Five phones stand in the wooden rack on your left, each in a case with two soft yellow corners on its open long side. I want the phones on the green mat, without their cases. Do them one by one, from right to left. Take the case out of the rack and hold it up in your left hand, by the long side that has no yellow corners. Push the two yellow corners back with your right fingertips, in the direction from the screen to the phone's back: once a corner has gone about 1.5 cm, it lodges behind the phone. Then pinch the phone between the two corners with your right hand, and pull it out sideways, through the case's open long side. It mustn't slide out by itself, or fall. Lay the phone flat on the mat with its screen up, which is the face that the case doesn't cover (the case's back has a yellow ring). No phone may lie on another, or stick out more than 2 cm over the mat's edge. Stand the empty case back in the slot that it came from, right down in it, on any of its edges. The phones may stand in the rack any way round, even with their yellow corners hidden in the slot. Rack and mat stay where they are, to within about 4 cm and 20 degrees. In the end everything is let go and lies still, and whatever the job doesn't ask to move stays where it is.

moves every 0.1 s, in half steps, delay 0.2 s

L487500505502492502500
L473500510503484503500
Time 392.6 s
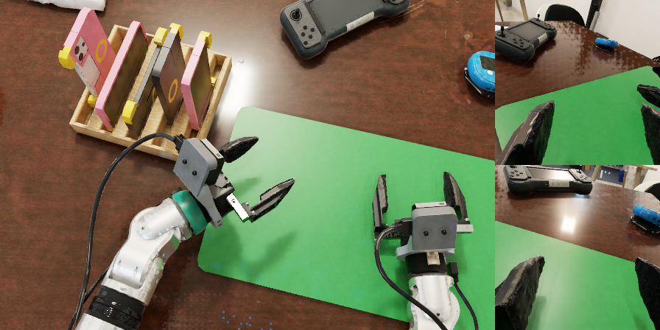C571 R559665304500509600599490501078e547643219 L510657307583505556555481419079e456646239

L442494516509464506481
L417488524514448507481
L397484524516438509474
L389480524517436511482
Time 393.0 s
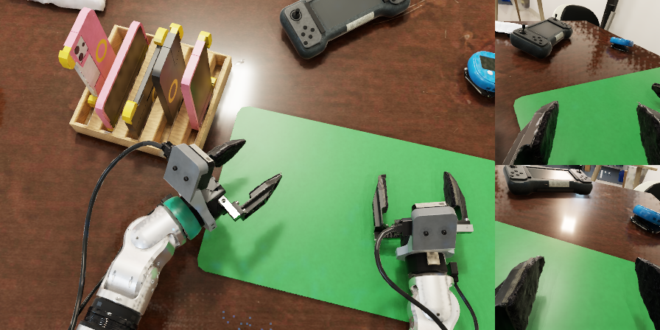C571 R559665304500509600599490501078e547643219 L504658308574507566567484427066e455647235

L389478518517440511476
L394478512517444511484
L422482507512458508490
L446488503509472506500
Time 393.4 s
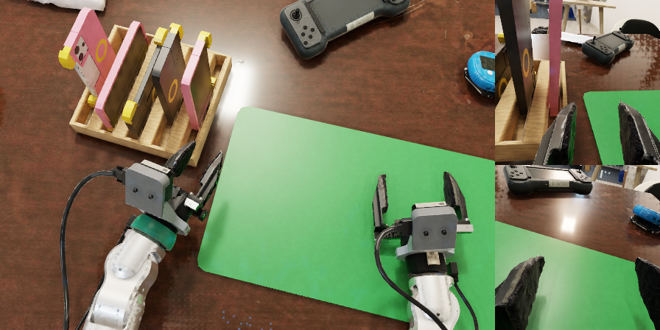C571 R559665304500509600599490501078e547643219 L485656311545505589589494456035e455647226

L472492502505486503500
L485498499502494502500
L494502499
hold
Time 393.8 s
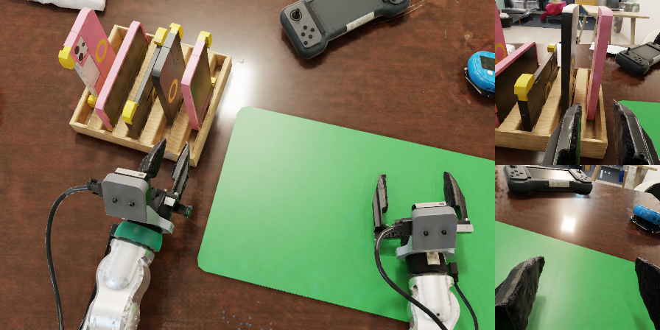C571 R559665304500509600599490501078e547643219 L477654312530501595595498470029e456647224

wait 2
L502502508
L506504517
L517508539500500500507
L522512557498502500507
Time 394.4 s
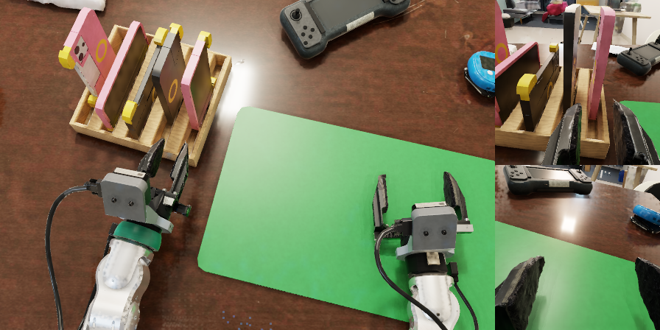C571 R559665304500509600599490501078e547643219 L477654313529501596596498471029e456647225

L524512566
L522512567
L517510552498500502493
L514510538498500502493
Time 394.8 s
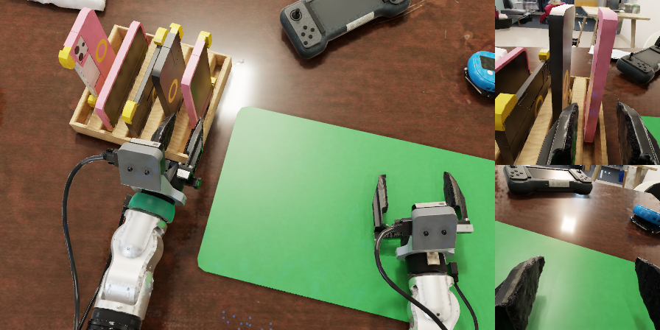C571 R559665304500509600599490501078e547643219 L481655323530501595595497470035e459648234

L507506521498500502468
L504500511500500502471
L503496505502500502485
L503496503502500500490
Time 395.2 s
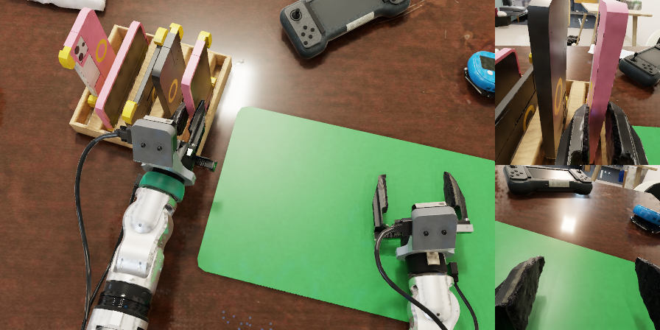C571 R559665304500509600599490501078e547643219 L483657329530502595595498470013e461647241

L505490503500500500490
L505486503500502500490
L505460503
L502434502
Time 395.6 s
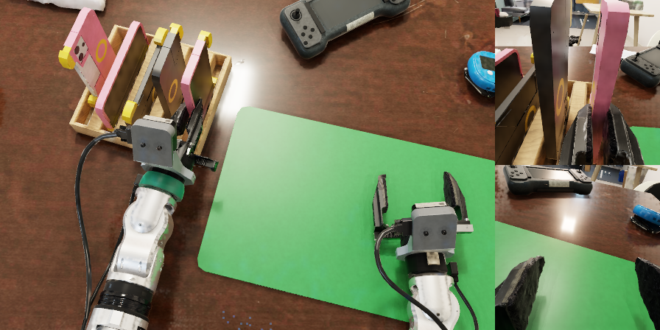C571 R559665304500509600599490501078e547643219 L483657329529503596596498471011e461647241

R496496499498496502500 L504402501
R491490496498492502500 L509384502505504497490
R477470489496474509495 L543408489499528494490
R466454485493460516495 L573434478492548490490
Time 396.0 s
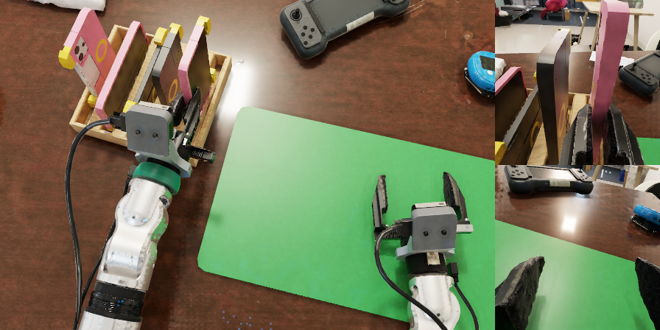C571 R559665303499509600599490502078e548643219 L483647329530504595595499470011e459647241

R454434475491448522492 L590462462487564488490
R444426467489440527494 L594474453487568486490
R442418457488436529492 L589478440487570486490
R443414453486436532494 L584476433487570486490
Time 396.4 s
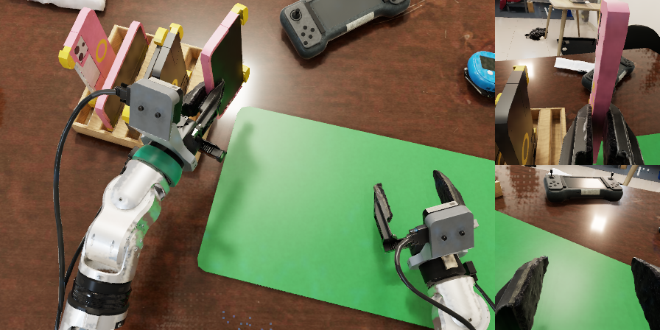C571 R553658300474514596596499527070e553642214 L494639325554509583584493446011e456645245

R449412445486438532492 L572474423485570487490
R454410440486438532494 L564470417485570487490
R462406437488438531492 L548468410484570485490
R467402433488438529494 L537464406484570485490
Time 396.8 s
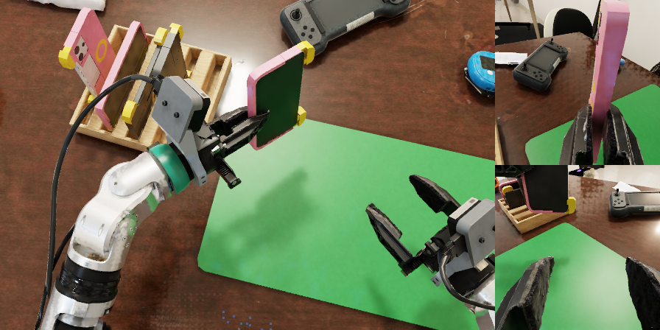C571 R544644291437515576578517561060e562637212 L507636313584511553554481418011e452642249

R475404432488442529492 L522460403484568485490
R481404430487444527494 L514456401483568485490
R488422445491456522495 L497452402483568485490
R495438458494468518500 L488450404484566485490
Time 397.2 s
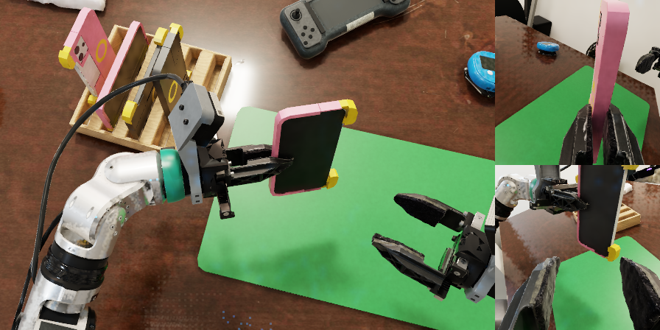C571 R538629280412508546546533582050e570630214 L513632297599509514516470406011e448638253

R502464479499484513500 L484458426487552486490
R507480492501496506500 L484464444489540488490
R508488500 L490474473494522491490
R507488503 L494480491499510494490
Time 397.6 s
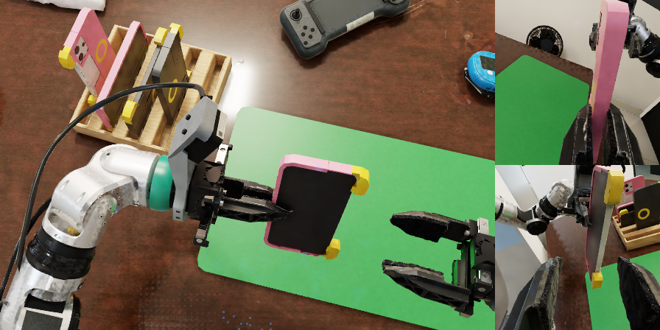C571 R536621273404502528527540588046e573626216 L512627282597503478481461410011e445635256

R507488503 L496484501
R507488503 L496484501
R506492501 L497484503
R504494501 L497484503
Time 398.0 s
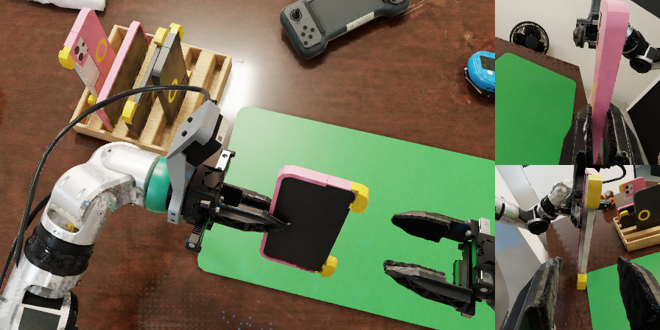C571 R536620273404501528527540588046e573626216 L511626279596502471475459412011e445634257

L497486503
L497490503
L498494502
hold
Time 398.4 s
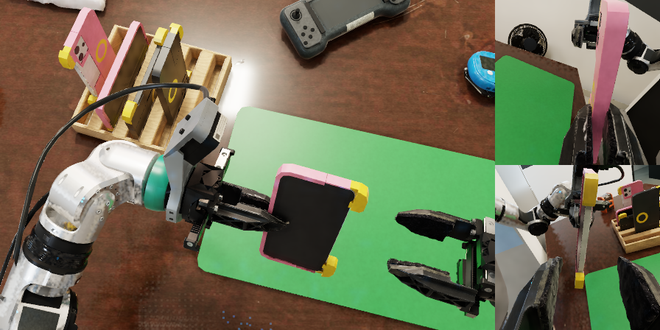C571 R537619273404501529527539588046e574626216 L511624279596500471473460412011e445634257

hold
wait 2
R493492508
R484482514
R467464528
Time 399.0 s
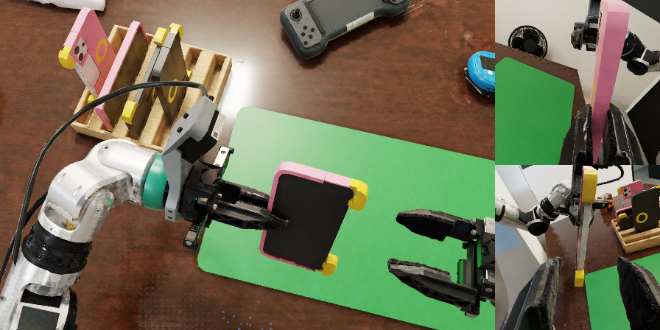C571 R537619273404501529527539588046e574626217 L511624279596500471473461412011e445634257

R451450537
R454456545496498501500
R463474547494498499500
R486502548492500500500
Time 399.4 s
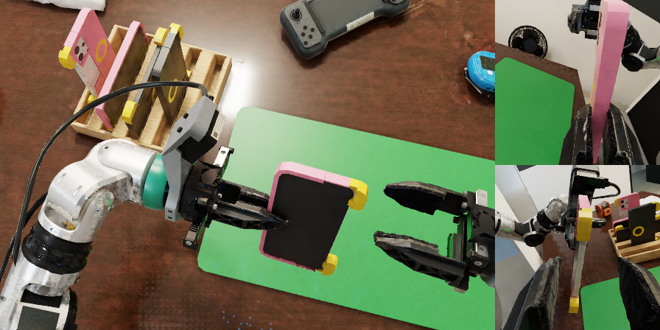C571 R531611279404501530528537589046e574624223 L511624279596500471473461412011e445634257

R500520549494500499500
R507526541
R508524535
R500516500 L501498496
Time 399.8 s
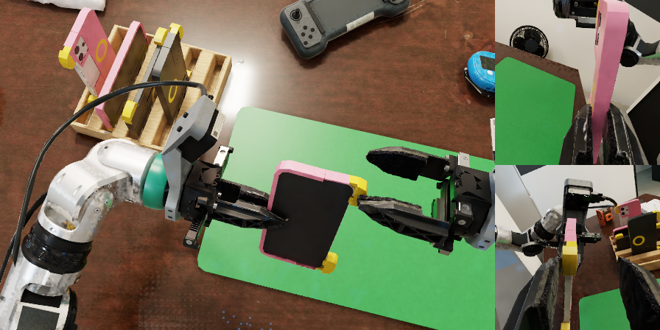C571 R529609287404500528526540588046e572622232 L511624280596500472474460412011e445634257

R494508471
R485518440
R480524427
R478552435
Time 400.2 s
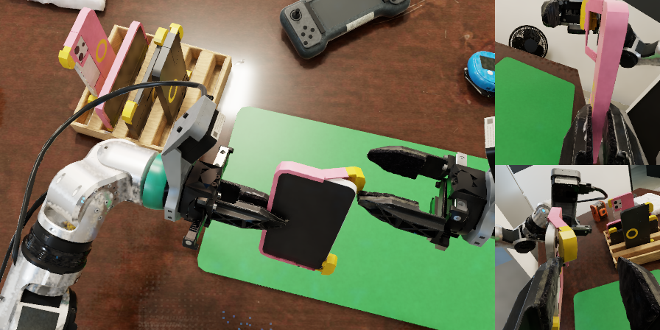C571 R529613286405502530528541587046e572624230 L510624279596500471473460412011e445634257

R479570451508498500500
R481588461508498498500
R481594461505498497500
R488578484505498497500
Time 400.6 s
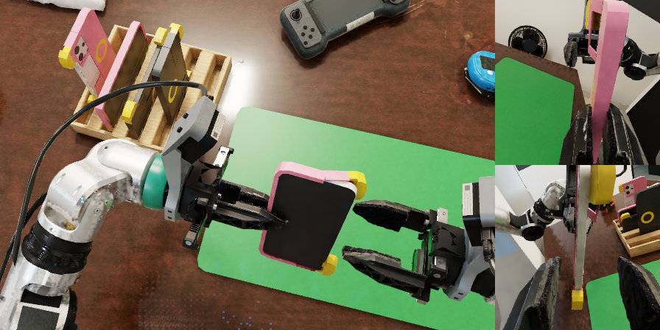C571 R527624276405501530528542586046e570630218 L511624279596500471473461412011e445634257

R493562506
R500546527
R504536536
R504526530
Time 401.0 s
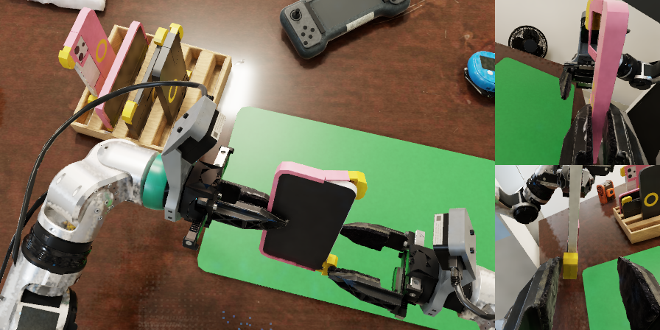C571 R525636274405500530527539588046e566634215 L511624280596500471474461412011e445634257

R501518516
R495494487
R489474468e520486469
R482446465e526480468
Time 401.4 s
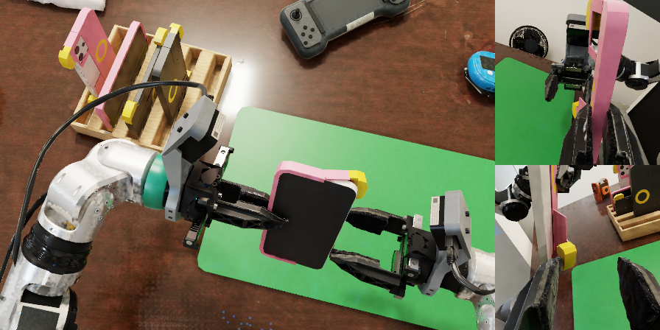C571 R527639279405501530528539588046e565634219 L511624279596500471474461412011e445634257

R472426473
R468424495501496504484
R472430510498496502484
R472452514498498502491
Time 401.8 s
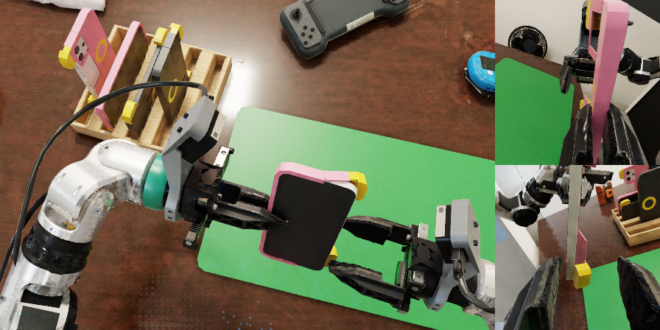C571 R525631275405502530529539588043e569631216 L511624279596500471473461412011e445634257

R475472509
R482490504498500502469
R490494500500498500470
R493500497500498500485
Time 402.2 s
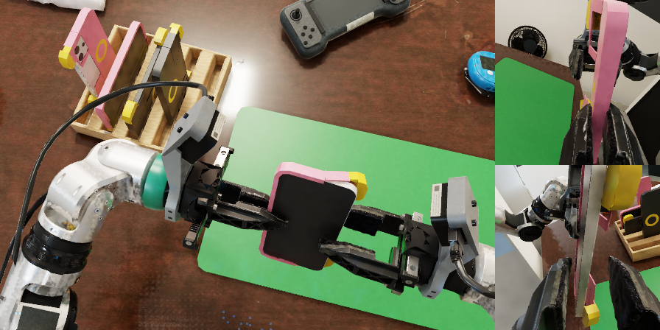C571 R521623277405502530528539587023e570630220 L511624279596500471473461412011e445634257

R496500499500498500493
R496500499500500500493
R496500501500500500493
R496500501
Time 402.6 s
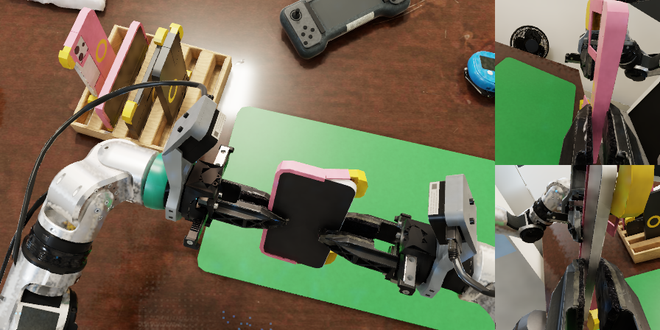C571 R520622277404502529528540588007e570630220 L511624280596500472474461412011e445634257

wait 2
R505500497 L498500500
R513500495 L494500501
R531500491 L489500504
R549502490 L483502508
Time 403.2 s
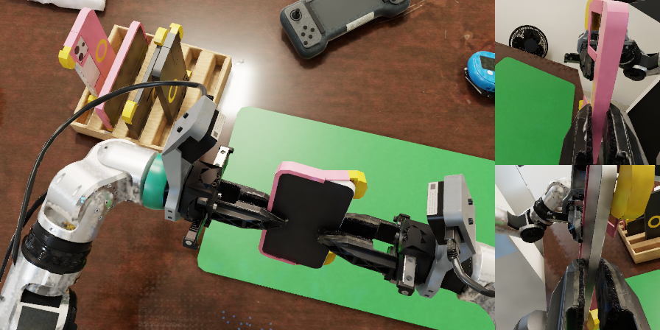C571 R520622277404502529527540588007e570629220 L510624279596500471473460412011e445633257

R561502487 L478502511
R565500486 L474502512
R569502489498506500493 L477506525502488502490
R572504493495508503493 L479512537505480503490
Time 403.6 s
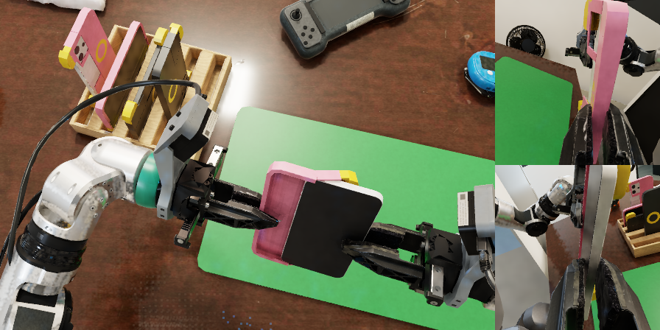C571 R527622274404501528526540588007e572628217 L508624280595499469472460413011e444633257

R540514524480524510493 L497524562508460507490
R505524554465538518493 L514534585512442510490
R478532570454546526493 L517538601515430513490
R468536570451546529493 L514536601517430513490
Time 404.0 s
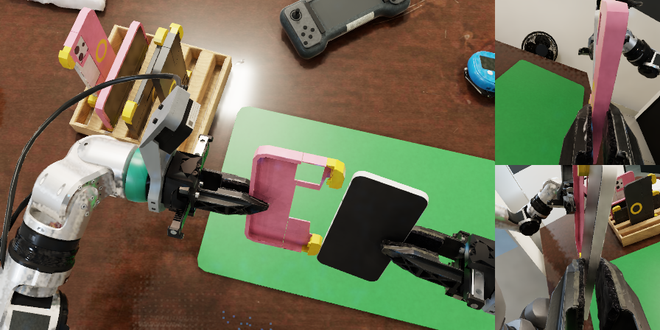C571 R536625276408502538534548580007e573627214 L507625286598500482484463409011e443634256

R470546572448548525493 L496536607517426515490
R472548569448548525493 L486534605516426515490
R475550567450548525493 L470530600516426515490
R479552564451548527493 L461526594517426515490
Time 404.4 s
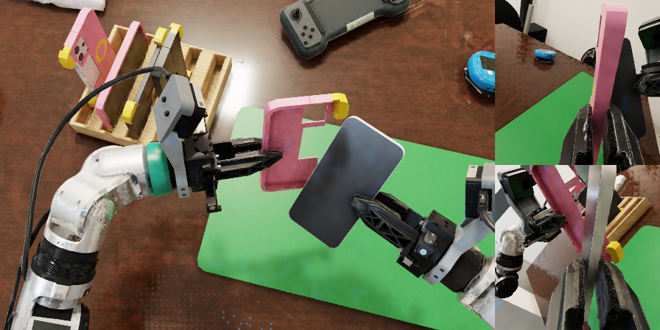C571 R531634289423505564545576548007e564635217 L510630302597505522523471407011e448638253

R480560560451550527493 L447520587517426515490
R480562558451550527493 L438516581517426515490
R482566551450550525493 L427512569517426515490
R479570543450548525493 L421510560517426515490
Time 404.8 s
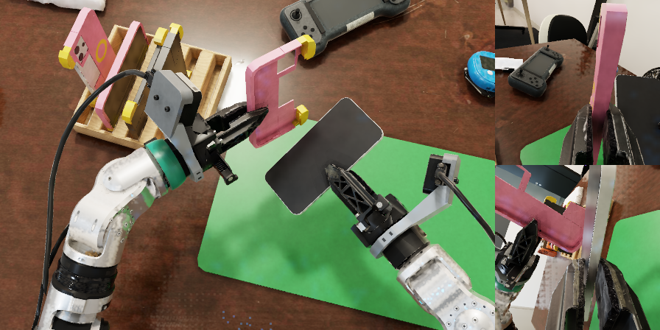C571 R527645301445518582540591507007e551642221 L504634317580507560560480423011e453642249

R484574528454544524493 L414512547517428515490
R489548515474526512493e468500505 L440508527513452512490e504508483
R491552508475526509493 L439512521513454512490
R489528506485516507493e488500503 L462512512506470511490e504504489
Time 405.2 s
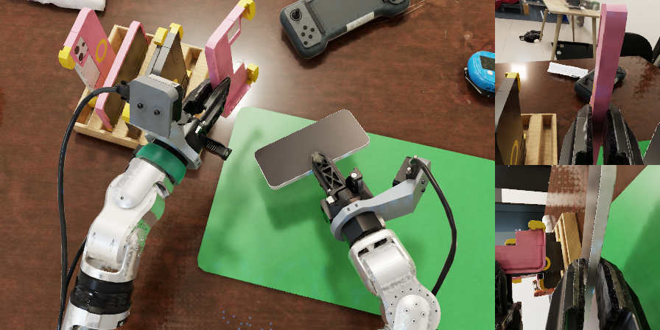C571 R525658307466537586522592468007e538644224 L492636327549504587587490452011e457645245

R484530503490510508493 L473538508504478509490
R488514503e504500501 L486532503502490508490e504504489
R482518504499502504493 L486550501502490508490
R480508504 L494552499502492508490
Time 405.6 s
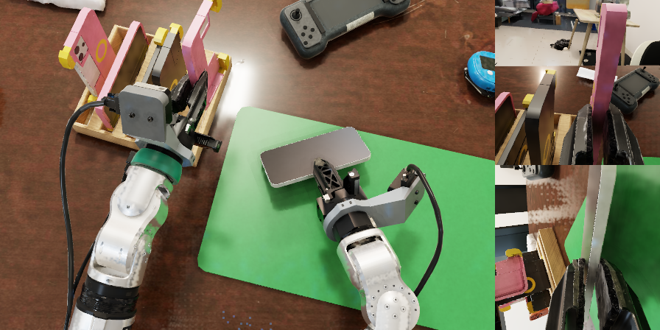C571 R527666307476547585514588455007e535644224 L486639329534501594594494466011e458646243

R482506504 L498562498501494506490
R484504499 L500556498501498506490
R483502497 L497554497499500506490
R483502497 L497550497499500506490
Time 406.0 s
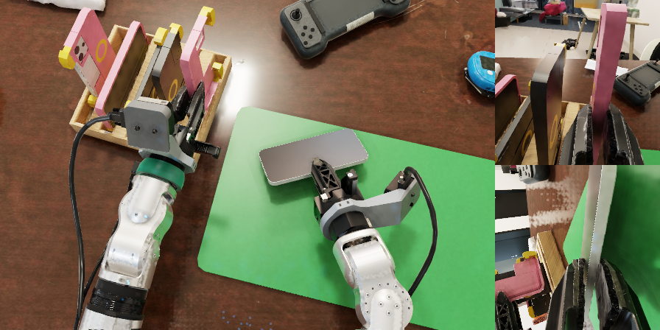C571 R526668308477546586510589455007e535644224 L484647330530501595595495470011e460647241

R483502497 L497552497497500507490
R483502497 L497550497493498508490
R485502497 L497552495490498508490
R489502498 L503544493490500508490
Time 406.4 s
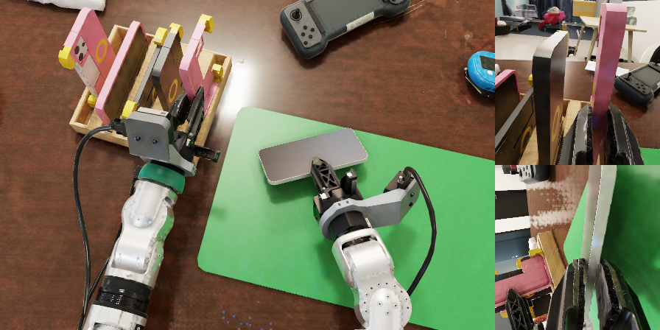C571 R526668308477546586510589456007e535644224 L484650330530495595595495470011e460647242

R493502497 L505524493495502505490
L505508495
L505506495
L505506495
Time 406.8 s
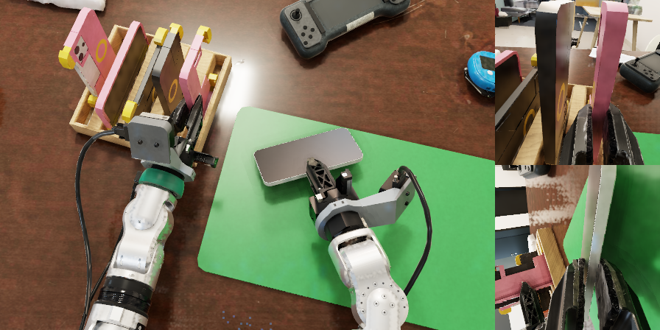C571 R524668308475546586511589456007e535644224 L483656330530500596595495470011e461647242

L505506495
L505506497
L503504497
L502504498
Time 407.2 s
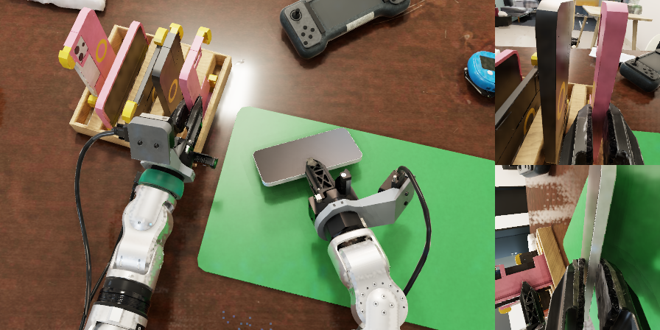C571 R524668308475545586511589456007e535644224 L483656330530501595595496470011e461647242

hold
hold
hold
R502500500500500500514 L500502500500500502518
R502500500500500500505 L502502500500500500518
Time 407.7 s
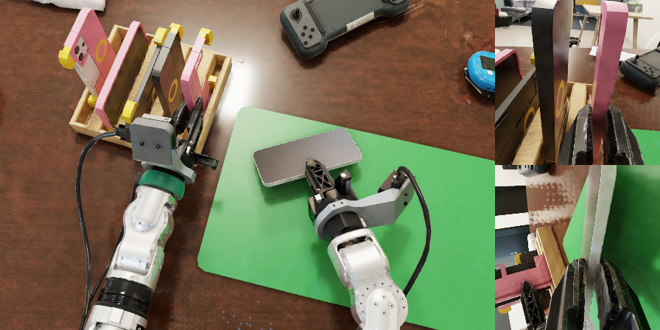C571 R524668308475545586511589456007e535644224 L483657329530501596595497470011e461647242

R500496502 L500502500500498500514
R502488508 L496498501
R502488508 L496498501
R502490508 L496498501
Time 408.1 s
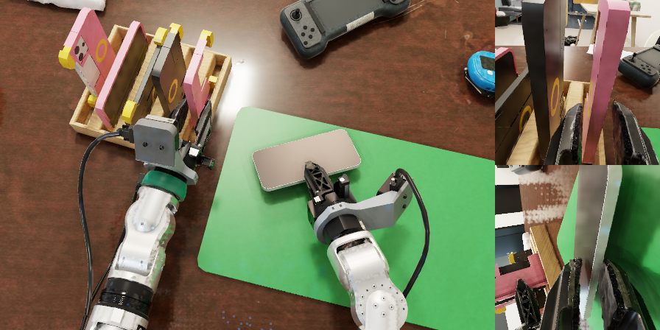C571 R524669307475548584512588454013e535644224 L484657329531502595595497469027e461647242

R503494505
R502496502502500500512 L497496497
R502500500500500500512 L496496493
R504500491500500500507 L492496473500500500507
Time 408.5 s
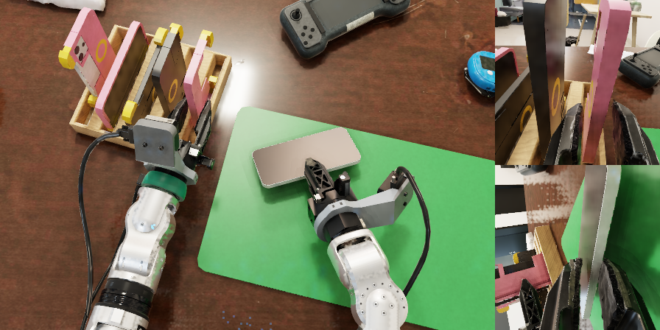C571 R524668308475546585512589455015e535644224 L484657329530502595595497470027e461647241

R506502482 L486498456498500500507
R507502474 L472494455
R506500470 L461488463
R505488468 L452490486502502500500
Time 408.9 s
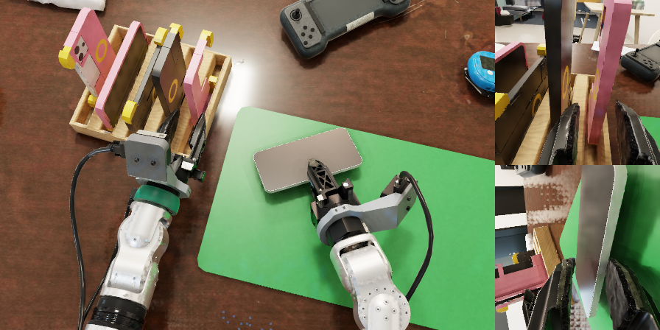C571 R525669306476546585512589455024e535644222 L481657323529503596596498471033e458647236

R505476466 L445494502
R502452473513484495508 L459496507
R498430482528472488508 L472500504
R496420489537462484516 L486500503
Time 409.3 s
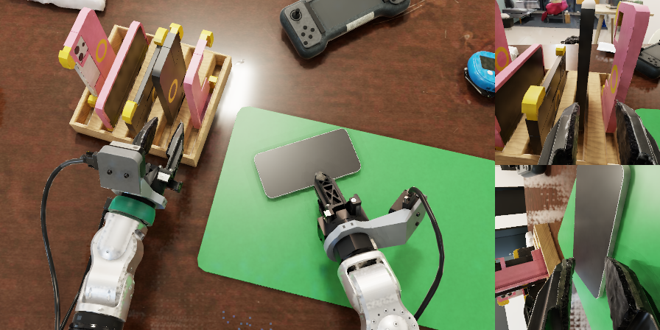C571 R527666301475545586513589457026e536645217 L473656321530502595595499470034e454647232

R492420490539460483512 L490502502
R492440491528468488508 L492502502
R494456493521478493500 L494498501
R497478495510490500500 L494498501
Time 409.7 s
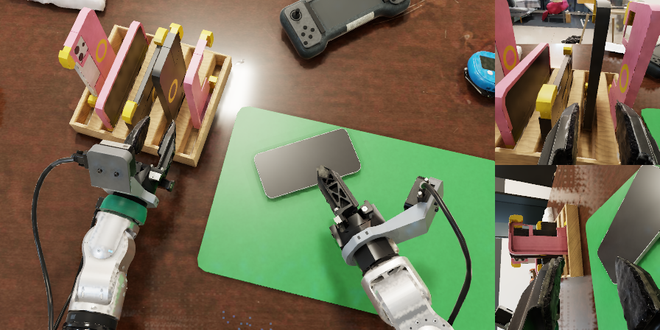C571 R527653299461531587531593481043e544644216 L471656321530502595595499470034e453647232

R503492497 L496498501
R504498499
R504500499
R506502499
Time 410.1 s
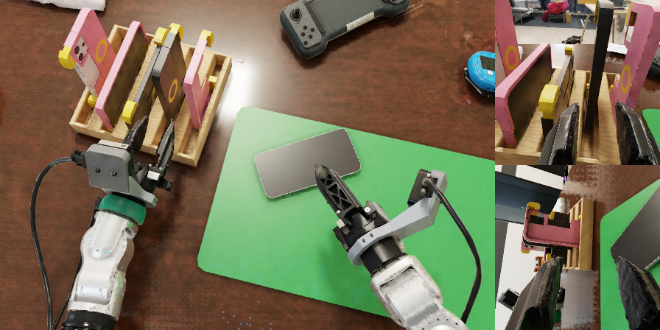C571 R526649299455525586534594490045e547644216 L471656321530502595595498470034e453647232

R506502499
R504502499
R504504499
R502504498
hold
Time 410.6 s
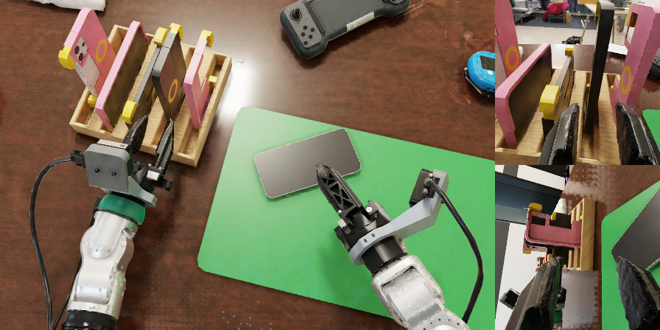C571 R526649299455525586533594490045e547644216 L471656321530502595596498470034e453647232

hold
hold
hold
L502500510
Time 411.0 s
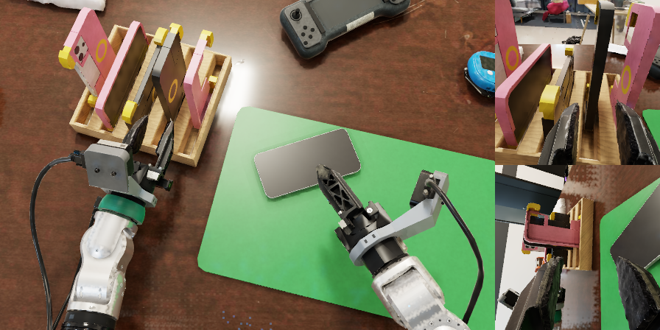C571 R526649299455525586533594490045e547644216 L471656321530502595596498470034e453647233

L504500520
L509502541
L514506556
L516508554498500502492
L516510544498500502492
